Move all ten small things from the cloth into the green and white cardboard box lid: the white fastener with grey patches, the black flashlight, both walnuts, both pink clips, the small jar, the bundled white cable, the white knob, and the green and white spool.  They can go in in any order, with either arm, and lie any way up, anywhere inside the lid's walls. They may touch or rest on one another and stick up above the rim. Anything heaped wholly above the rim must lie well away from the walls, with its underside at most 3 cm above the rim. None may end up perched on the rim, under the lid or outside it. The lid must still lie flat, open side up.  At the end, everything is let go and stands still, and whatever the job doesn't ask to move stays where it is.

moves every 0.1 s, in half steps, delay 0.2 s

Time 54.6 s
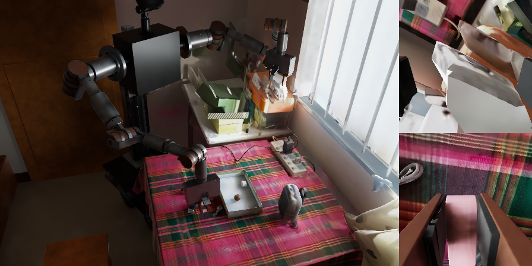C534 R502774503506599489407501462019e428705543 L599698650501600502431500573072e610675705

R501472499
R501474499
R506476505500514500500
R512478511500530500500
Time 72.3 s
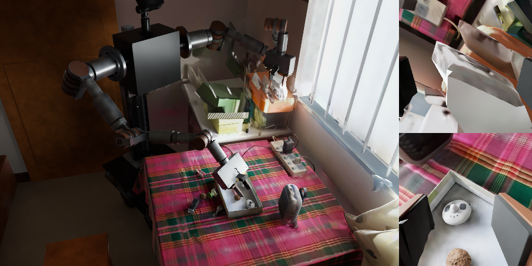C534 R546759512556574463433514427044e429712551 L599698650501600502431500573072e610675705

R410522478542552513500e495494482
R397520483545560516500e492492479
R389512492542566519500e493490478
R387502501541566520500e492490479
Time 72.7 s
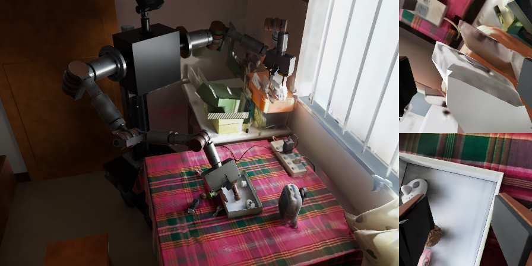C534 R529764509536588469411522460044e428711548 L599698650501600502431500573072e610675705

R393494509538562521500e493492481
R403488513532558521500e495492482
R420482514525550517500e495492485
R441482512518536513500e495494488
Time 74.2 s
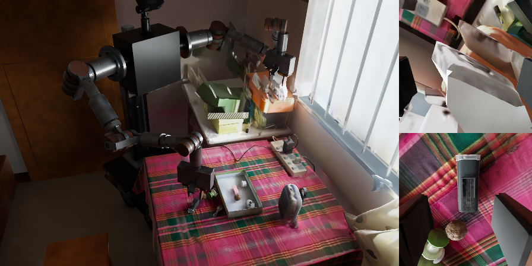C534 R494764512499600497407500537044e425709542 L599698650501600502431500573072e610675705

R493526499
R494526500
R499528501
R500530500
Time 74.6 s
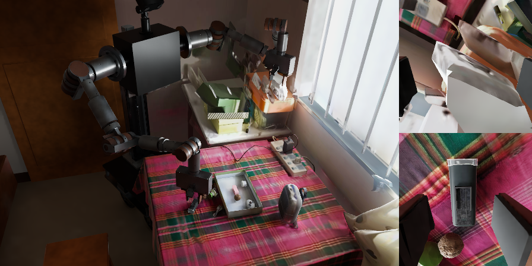C534 R492770512499600497407500537044e423712543 L599698650501600502431500573072e610675705

R499530501
R499528501
R500522500
R500514500
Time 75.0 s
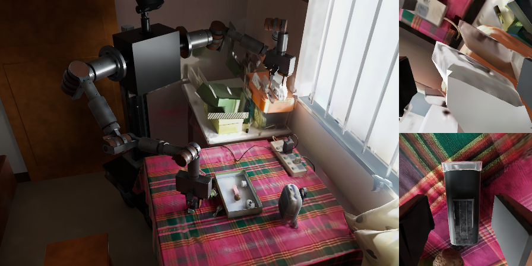C534 R492776511499600498407500537044e422713543 L599698650501600502431500573072e610675705

R499508501
R499504501500500500495
R500502500500500500495
R500500500500500500492
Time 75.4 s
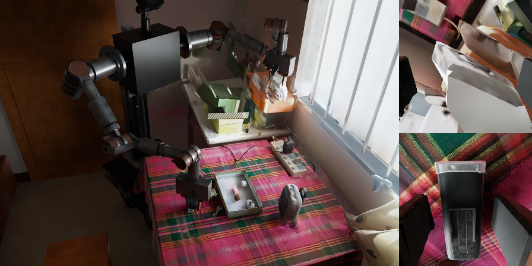C534 R492778512499600498407500537043e422714544 L599698650501600502431500573072e610675705

R500500500500500500492
R500502500500500500492
R500500500500500500492
R500500500500500500492
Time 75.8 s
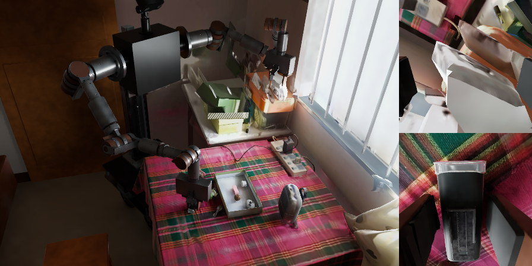C534 R492779512499600498407500537034e422714544 L599698650501600502431500573072e610675705

R500500500500500500492
R500500500500500500492
R500500500500500500495
R500500500500500500495
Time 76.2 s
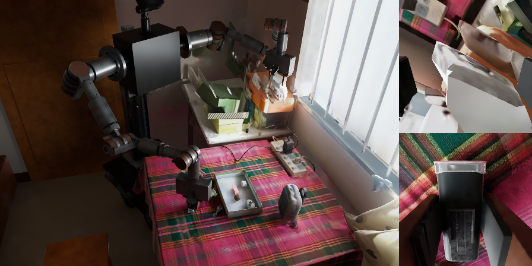C534 R492779512499600498407500537027e422714544 L599698650501600502431500573072e610675705

R500488500500500500506
R500476500
R501472499
R501472499
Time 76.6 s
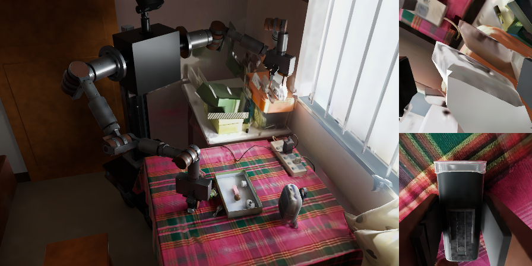C534 R492777512499600498407500537027e422714544 L599698650501600502431500573072e610675705

R501470499
R500470500
R500472500
R501472499
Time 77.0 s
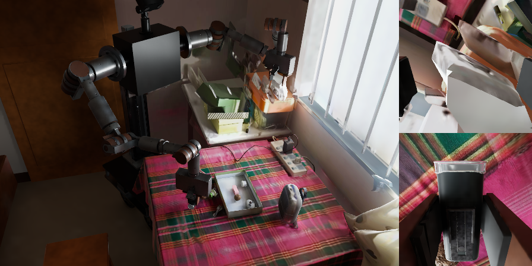C534 R492772512498600498407499536027e423713543 L599698650501600502431500573072e610675705

R501480499
R507484504499484499500
R513482509500468500500
R509488505500480500500
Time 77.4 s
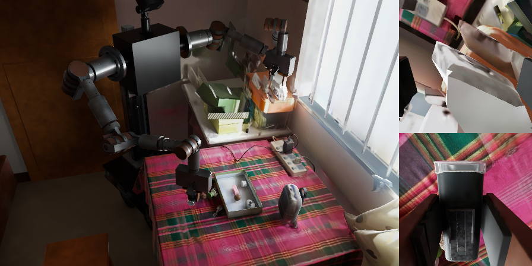C534 R492767512499600498406500534027e423711542 L599698650501600502431500573072e610675705

R503494500
hold
hold
hold
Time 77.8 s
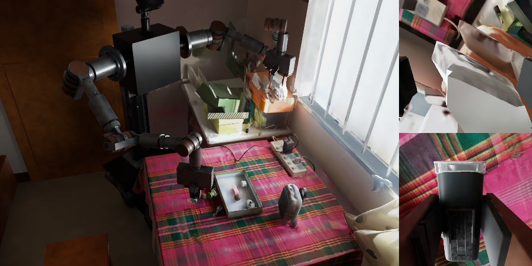C534 R494764513500600497403500523027e424709542 L599698650501600502431500573072e610675705

R521504513497490497500e508500509
R572508546490468491500e529498537
R628508591479444484500e552494568
R664500628470428479500e563490589
R667486646469424478500e561484594
R641476639473434479500e549484584
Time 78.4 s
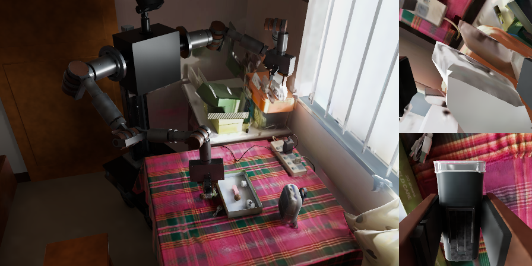C534 R513766525511599487401510493027e430709551 L599698650501600502431500573072e610675705

R589478596482458487500e530488556
R532490539493484496500e514492523
R505498507
hold
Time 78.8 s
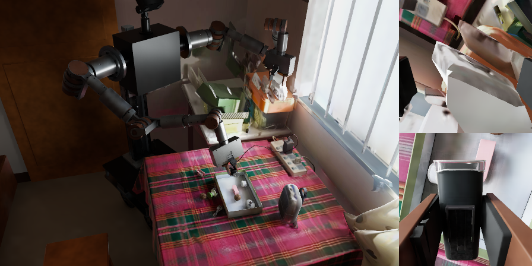C534 R537762549530593479413517453027e439707566 L599698650501600502431500573072e610675705

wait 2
R506510503
R512520508
R510524509
R509516508
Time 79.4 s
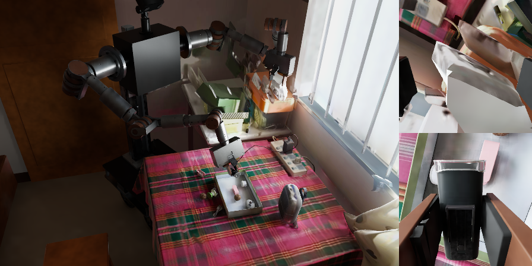C534 R538764549530593479414517452027e440706566 L599698650501600502431500573072e610675705

R504520504
R504526504
R504528504
R503528503e503492497
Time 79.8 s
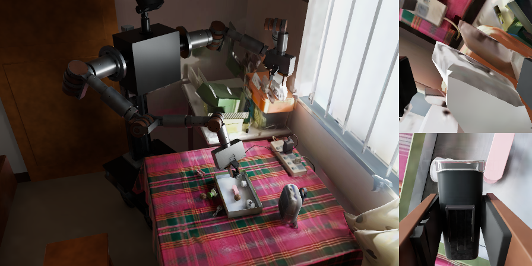C534 R540768550530593479414517452027e441705568 L599698650501600502431500573072e610675705

R503526503e503492494
R503516500
R501510501
R500508500
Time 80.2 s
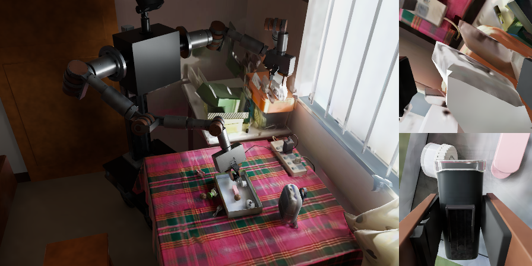C534 R541774551530593479414517452027e442704569 L599698650501600502431500573072e610675705

R500504500500500500514
R500500500500500500509
hold
hold
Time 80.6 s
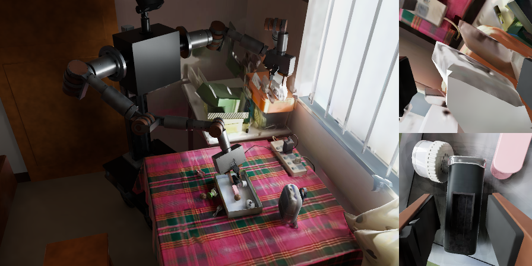C534 R541775551530593479414517452036e442704569 L599698650501600502431500573072e610675705

hold
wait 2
R499488499
R497476497
R497472497
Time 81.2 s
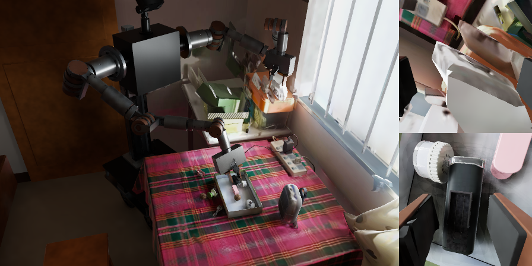C534 R541775551530593479414517452037e442704569 L599698650501600502431500573072e610675705

R496474496
R497474497
R497480497
R490484502500484500500e483510468
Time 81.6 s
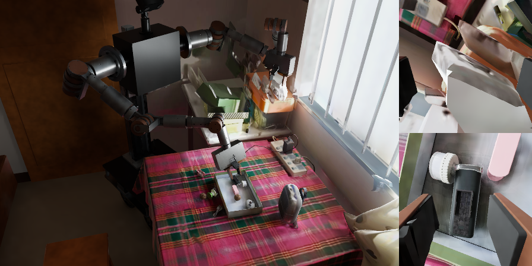C534 R540769551530593479414517452037e441704567 L599698650501600502431500573072e610675705

R482484505500468500500e471522455
R484492497499482499500
R496500496
hold
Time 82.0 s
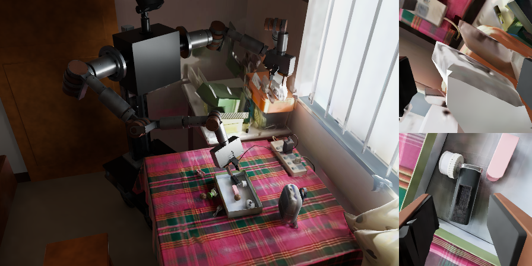C534 R539765551533593483421517441037e438706562 L599698650501600502431500573072e610675705

hold
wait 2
R490502505500498503500e499502499
R467506516503498508500e490514499
R439508529506498514500e482530500
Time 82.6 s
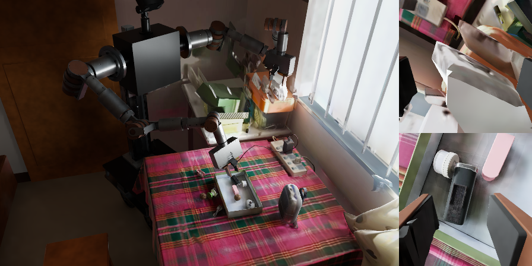C534 R538765551533593483421517441037e436708561 L599698650501600502431500573072e610675705

R414512539507498519500e473540497
R398510543507498522500e467544498
R393508541507496522500e466546499
R397506537505496521500e465542501
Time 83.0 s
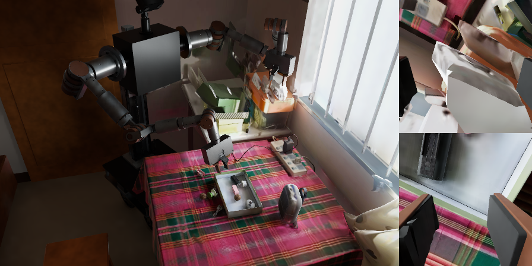C534 R523766558521597487421510440037e432713561 L599698650501600502431500573072e610675705

R414502528504498517500e472534502
R447502517502500510500e482520500
R481502507e493508499
hold
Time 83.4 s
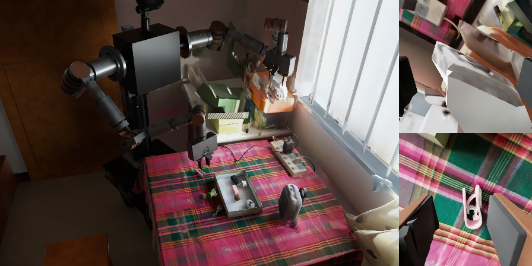C534 R503767565508599491421501439037e426721561 L599698650501600502431500573072e610675705

hold
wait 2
R493510502500496500500
R486520504500492500500
R485520502500494500500
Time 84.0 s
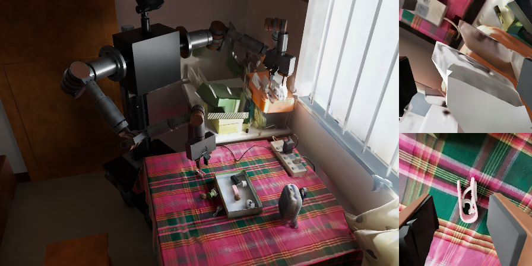C534 R502767566507599491421500439037e425722560 L599698650501600502431500573072e610675705

R492522500
R497528500
R499530501
R500528500
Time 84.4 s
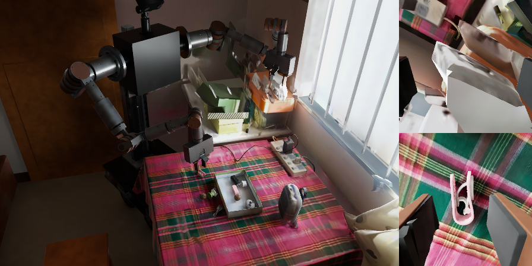C534 R500771566508599492423501436037e423725560 L599698650501600502431500573072e610675705

R499528499
R497522500
R499514501
R500508500
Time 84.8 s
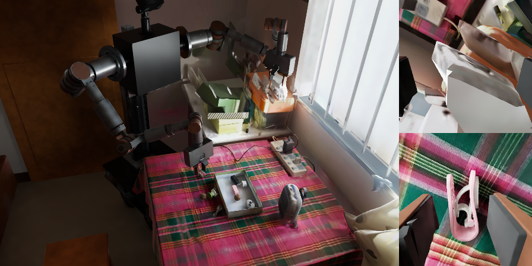C534 R500777567508599492423501436037e421727561 L599698650501600502431500573072e610675705

R500504500500498500495
R500502500500498500495
R500502500500500500492
R500500500500500500492
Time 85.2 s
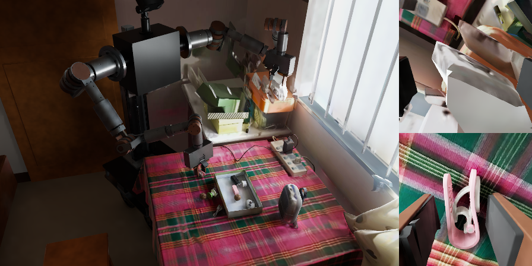C534 R500779567508599492424501435034e421727561 L599698650501600502431500573072e610675705

R500500500500500500492
R500500500500500500492
R500500500500500500492
R500500500500500500492
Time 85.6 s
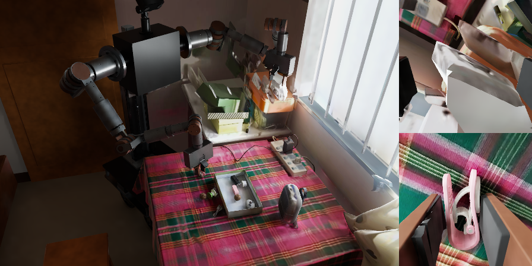C534 R500779567508599492424501435024e421727561 L599698650501600502431500573072e610675705

R500500500500500500492
R500500500500500500495
R500500500500500500495
R500488500500500500506
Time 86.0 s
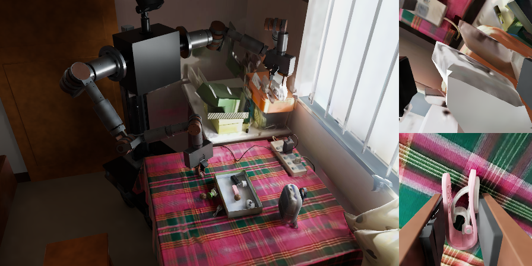C534 R500779567508599492424501435021e421727561 L599698650501600502431500573072e610675705

R500476500
R500472500
R501472499
R501472499
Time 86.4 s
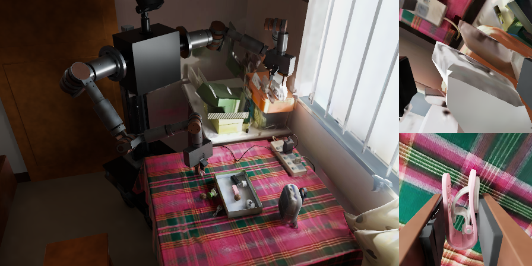C534 R499777567507599492424500435021e421726561 L599698650501600502431500573072e610675705

R501470499
R503470500
R501482501
R508484497499484499500
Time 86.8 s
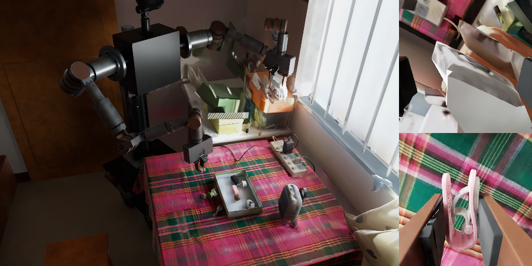C534 R499771566507599491424500435021e423724560 L599698650501600502431500573072e610675705

R515480492500468500500
R509486492500482500500
R503496497
hold
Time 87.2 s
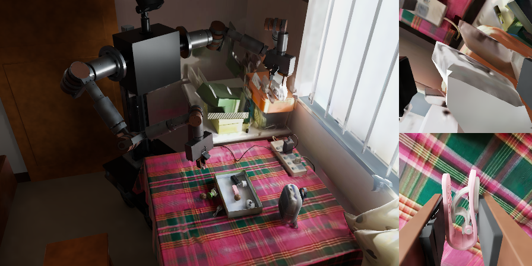C534 R501766566508599493433500426021e424722558 L599698650501600502431500573072e610675705

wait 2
R505500497500496500500e501498499
R516500491500490500500e507492498
R530500484500482497500e514484499
R544498478500474497500e520478499
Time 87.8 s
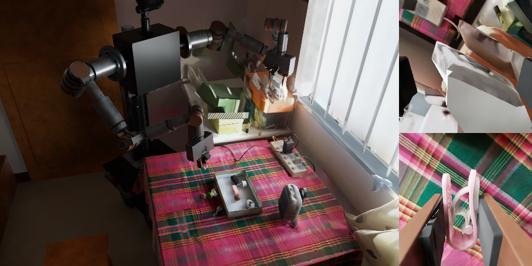C534 R502767565508599493435500424021e425721557 L599698650501600502431500573072e610675705

R552498472500468497500e525470499
R558496468498464496500e528466498
R559496467498462496500e530462500
R558496468498462496500e528462501
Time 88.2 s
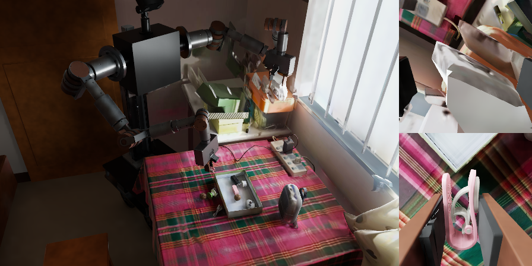C534 R511767559512599494453501412021e429716557 L599698650501600502431500573072e610675705

R551496470497466495500e526464501
R544496475497468495500e521468500
R534496480498472496500e518470500
R526496486498480496500e513478501
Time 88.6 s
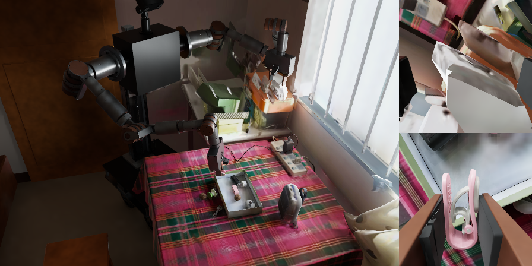C534 R523767552517599496480500402021e434708557 L599698650501600502431500573072e610675705

R515496492499488499500e507486501
R505498497e504494501
hold
hold
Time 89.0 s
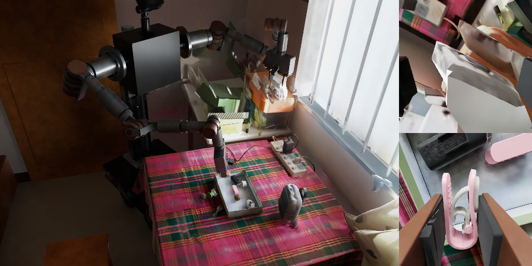C534 R527766550519598498493499400021e437704557 L599698650501600502431500573072e610675705

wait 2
R505510497
R514518494
R510512495
R503514500
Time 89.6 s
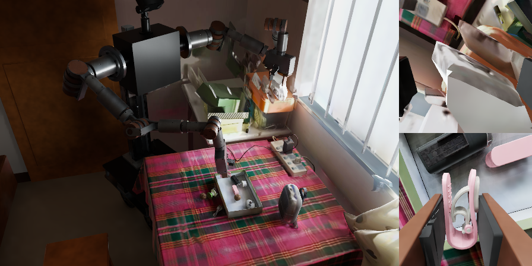C534 R529768549519598498493500400021e438703558 L599698650501600502431500573072e610675705

R500524500
R499528499
R497528500
R499528501
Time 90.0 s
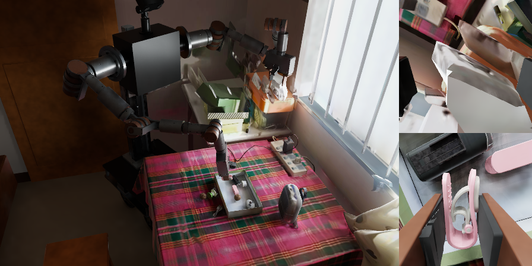C534 R530771549519598498493499400021e439702559 L599698650501600502431500573072e610675705

R500520500
R500510500
R500506500
R500504500500500500514
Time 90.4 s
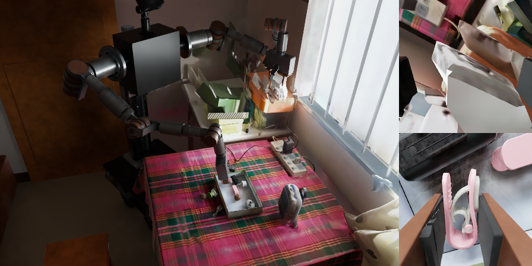C534 R530776549519598498493499400021e439703560 L599698650501600502431500573072e610675705

R500502500500500500509
hold
hold
hold
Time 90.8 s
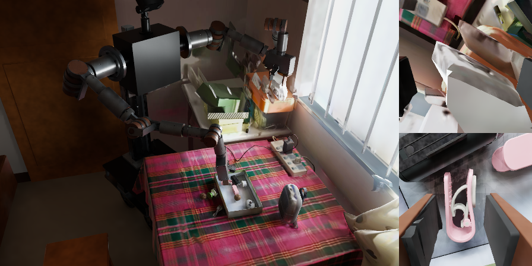C534 R530776549519598498493499400031e439703560 L599698650501600502431500573072e610675705

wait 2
R500488500
R500476500
R500472500
R500470500
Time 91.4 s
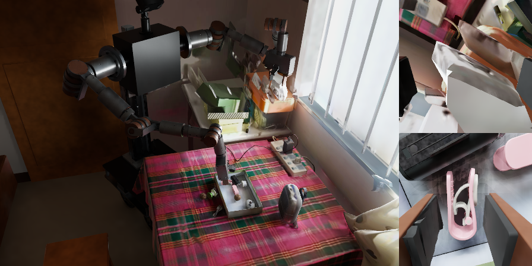C534 R530775549519598498493499400031e439703560 L599698650501600502431500573072e610675705

R501470499
R503476500
R494482495499484499515
R487484488500468500515
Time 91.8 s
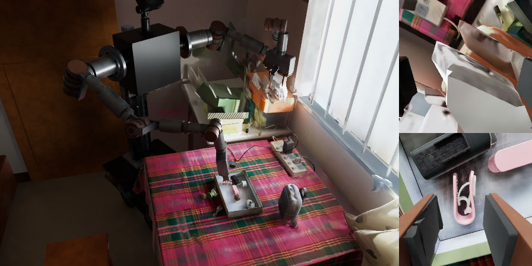C534 R530769549519598498493500400031e438703559 L599698650501600502431500573072e610675705

R491490489500482500505e492494476
R498496496
hold
hold
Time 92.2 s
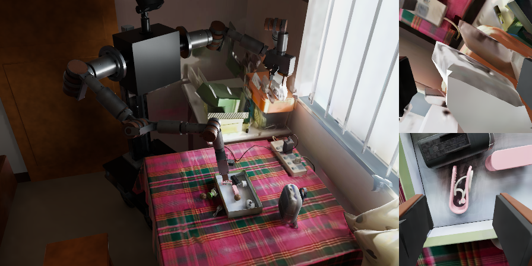C534 R528767548519598501507500400045e437702555 L599698650501600502431500573072e610675705

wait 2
R472504472499494507500e489504485
R406508416496480523500e468508452
R357508378495474533500e451512429
R381502399499480526500e456510442
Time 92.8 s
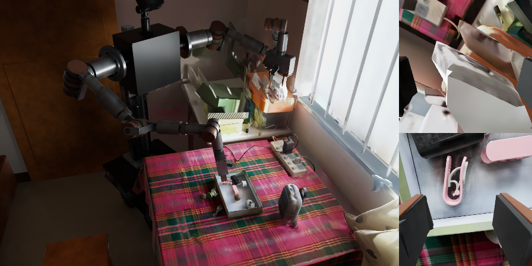C534 R523767544515599501512499401045e435702553 L599698650501600502431500573072e610675705

R449500455499492510500e480504474
R492500491
hold
hold
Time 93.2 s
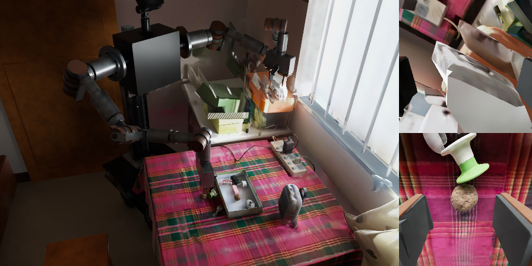C534 R504767527500600500524500403045e428704543 L599698650501600502431500573072e610675705

hold
R493510496
R488520492
R491518495
R497518497
R499524499
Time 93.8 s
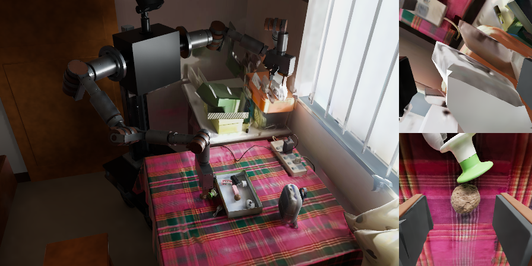C534 R503769527500600500524500403045e427705543 L599698650501600502431500573072e610675705

R497530500
R499530501
R499528501
R500522500
